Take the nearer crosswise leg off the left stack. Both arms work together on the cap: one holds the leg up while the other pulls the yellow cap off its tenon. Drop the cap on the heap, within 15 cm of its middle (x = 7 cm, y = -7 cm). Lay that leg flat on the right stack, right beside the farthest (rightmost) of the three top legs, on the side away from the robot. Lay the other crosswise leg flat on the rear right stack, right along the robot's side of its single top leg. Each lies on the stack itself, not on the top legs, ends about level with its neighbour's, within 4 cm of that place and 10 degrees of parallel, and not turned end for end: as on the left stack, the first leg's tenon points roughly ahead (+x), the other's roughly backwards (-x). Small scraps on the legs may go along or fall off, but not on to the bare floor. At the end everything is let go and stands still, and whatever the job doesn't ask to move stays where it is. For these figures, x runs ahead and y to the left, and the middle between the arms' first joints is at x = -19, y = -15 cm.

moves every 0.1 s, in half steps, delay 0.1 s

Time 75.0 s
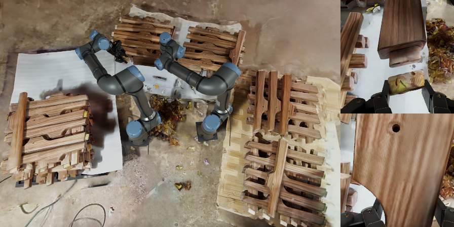C569 R495834487499600500502500400065 L417831497560580492487499401045

L463510432500506502490
L501514391499512504490
L523512376501516508490
L545514363503522508490
L545516361503522510490
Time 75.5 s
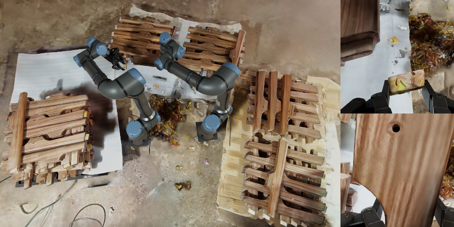C569 R495834487499600500502500400065 L414833479556582487479499402045

L551526364503522508490
L552532368503522510490
L559546377503522508490
L564556384503522508490
L574574399505522509490
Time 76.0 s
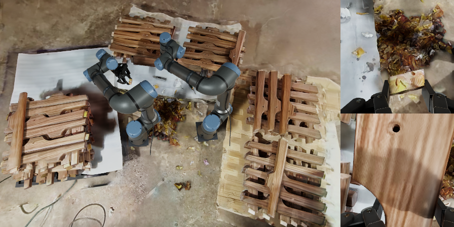C569 R495834487499600500502500400065 L426840449548586480463499407045

L577584410505522509490
L581598428505522509490
L579606438503522506490
L581614457505522507490
L581616467505522507490
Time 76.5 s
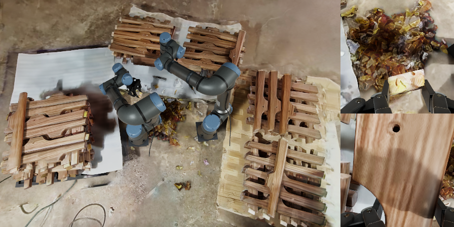C569 R495834487499600500502500400065 L444861431538589476448499415045

L582620477505522509490
L582620477505522509490
L580622477505520507490
L580620477505520507490
L578618478505520505490
